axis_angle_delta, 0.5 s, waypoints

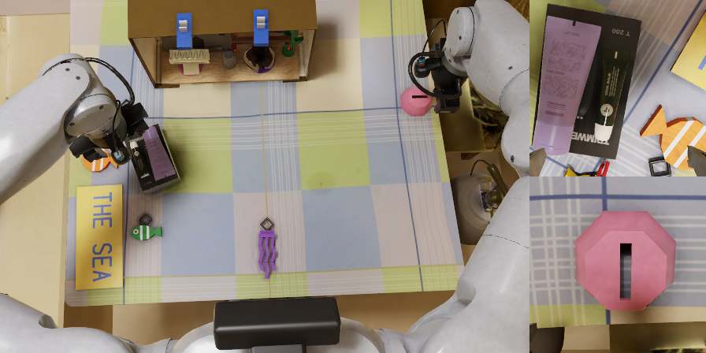R 490 -362 70, 0 0 -100, 100 -4 0, 81. L 383 269 152, 0 -1 -100, -50 87 -1, 68. Camera 91 11 1116, 22 -1 -98, -5 -100 0

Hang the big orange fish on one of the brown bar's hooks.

right position: 0.0 0.0 0.0; rotation: 0.34 -0.16 -0.93 0.1; gripper: 8.3
left position: -0.2 3.2 -3.0; rotation: 0.01 0.01 1.00 34.5; gripper: 7.2
